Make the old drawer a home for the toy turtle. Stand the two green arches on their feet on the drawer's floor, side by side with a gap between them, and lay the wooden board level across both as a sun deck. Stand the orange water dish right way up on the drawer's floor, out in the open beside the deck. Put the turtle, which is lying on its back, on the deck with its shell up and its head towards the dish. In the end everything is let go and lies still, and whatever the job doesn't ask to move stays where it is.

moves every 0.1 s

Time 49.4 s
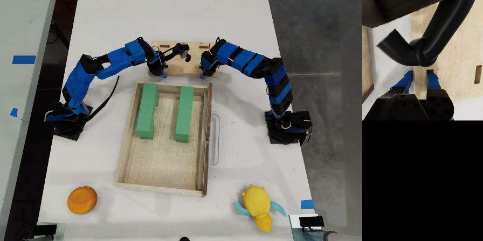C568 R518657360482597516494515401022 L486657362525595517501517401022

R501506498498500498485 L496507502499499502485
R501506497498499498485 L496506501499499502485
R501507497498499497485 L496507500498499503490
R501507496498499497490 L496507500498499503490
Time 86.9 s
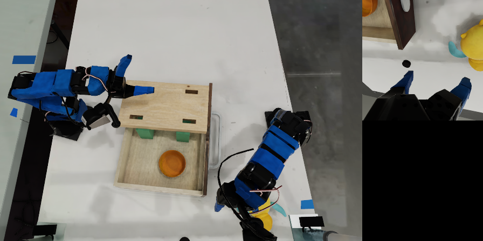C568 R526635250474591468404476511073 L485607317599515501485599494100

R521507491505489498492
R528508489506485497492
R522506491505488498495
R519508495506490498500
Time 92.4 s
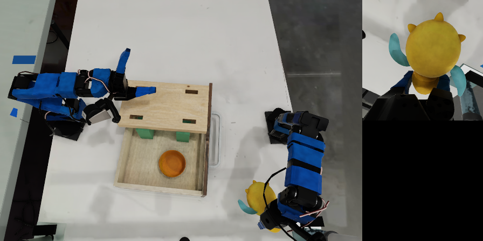C568 R549637245488595470411476460042 L486607318600506503495596473100

R477480506489507506490 L502506502492499499500
R471480509488509507490 L503506503490499498500
R476483508490508506490 L502506502493499498500
R477486509491509506490 L502506502493499498500
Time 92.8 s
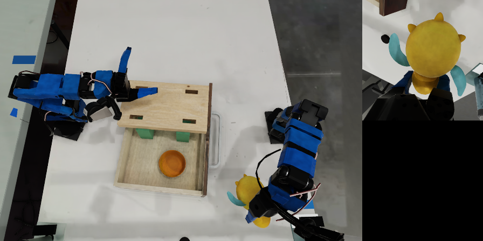C568 R540631247478589459410465473042 L487608319600502503500593462100

R471485513489511508490 L502507503490499498500
R475486511491509507490 L502506503492499499500
R479487512493508507490 L502506502493499499500
R472484516490511509490 L502506502490500497500
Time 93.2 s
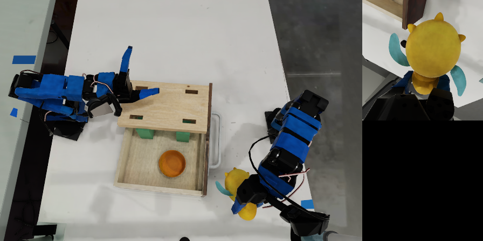C568 R530626252464580453411455490042 L487609320600497504504587451100

R476485514492510508490 L502507502493499499500
R480487515493509508490 L501505502
R474484520491511510490 L501503501
R478486517493510509490 L501503500
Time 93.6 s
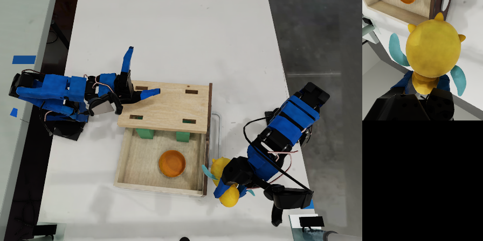C568 R522621257451571450416446506042 L488610320600497505505585448100

R481487517494509509490 L500502500
R477483522492511512490
R481485519494509510490
R483487519495509509490
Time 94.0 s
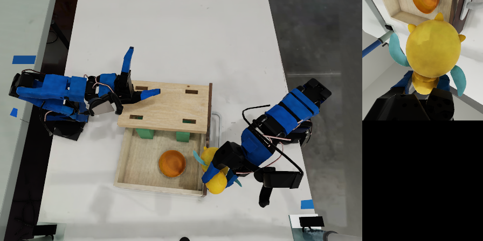C568 R515617264437561452424438521042 L488610320600497505505585447100

R479483526494512513490
R483485521495509511490
R486488520496508510490
R482484527495511514490
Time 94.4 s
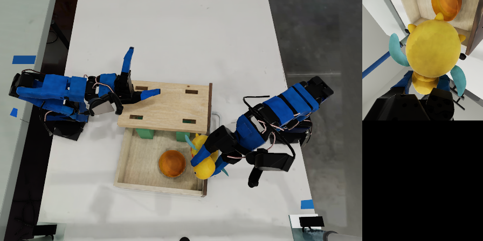C568 R508612272423547457438430534042 L488610320600497505505585447100

R486486522496509511490
R488488521497508511490
R484484529496512515490
R489487523497509511490
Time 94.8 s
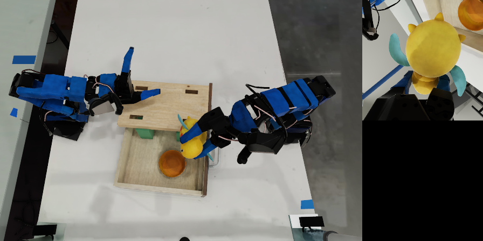C568 R502608280413533465453424545042 L488611320600497505505585447100

R491489521499508511490
R488485529498511516490
R487483536498514518490
R489484535500513518490
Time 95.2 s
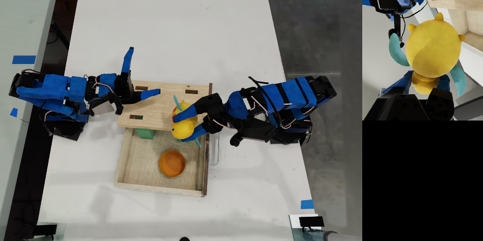C568 R497604291404514478476418552042 L488611320600497505505585447100

R492484536501513518490
R494483536501513518490
R497489522500508511490
R498491519501507509490
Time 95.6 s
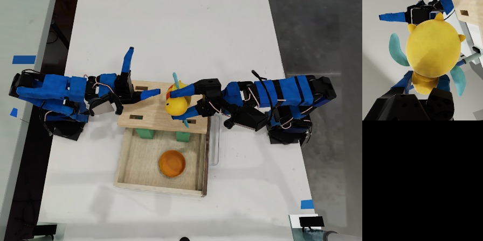C568 R495600301401497490497416554042 L488611320600497505505585447100

R498489522502508512490
R498489525502509511490
R499493515501506506490
R500494513502505506490
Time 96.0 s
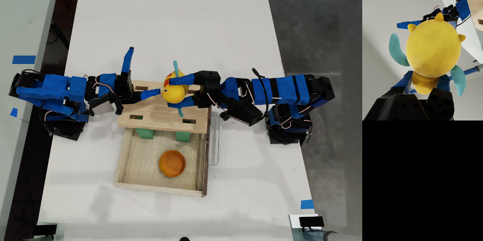C568 R493597308401485498512416552042 L488611320600497505505585447100

R500493514502505507490
R500493515502506507490
R501493512501505506490
R501493512501504505490
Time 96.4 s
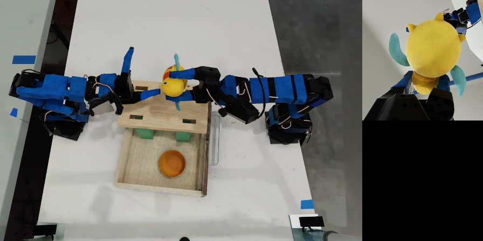C568 R493596311402478503520416550042 L488611320600497505505585447100

R501494512501505505490
R501494512502505505490
R501494511502504505490
R501495508501503503490
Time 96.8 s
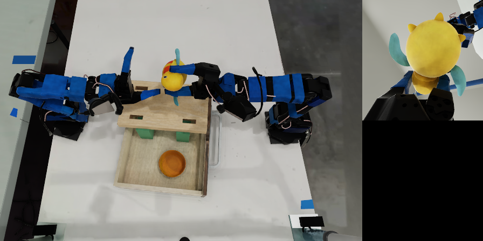C568 R493595314404474506525416549042 L488611320600497505505585447100

R501496505500502502490
R501496505
R501497505
R501497505
R501496505
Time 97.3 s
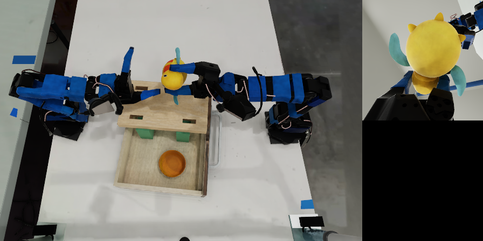C568 R493595315404474507526416548042 L488611320600497505505585447100

R501497503
hold
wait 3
L514500500
L526500501499500501500
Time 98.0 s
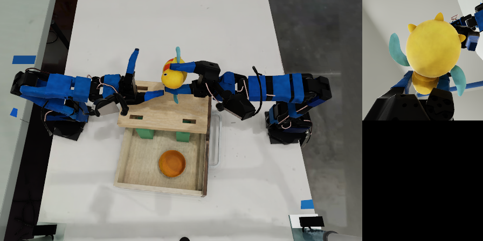C568 R493595315404474508526416548042 L492612320600500505502585447100

L520496500
L516495500
L517497500
L516496500
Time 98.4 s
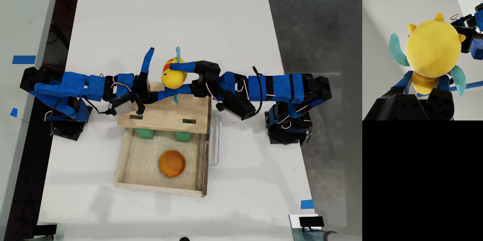C568 R493595315404474508526416548042 L499612320600500505502585447100

L512495500
L510496499
L506497500
L502496500500500499482
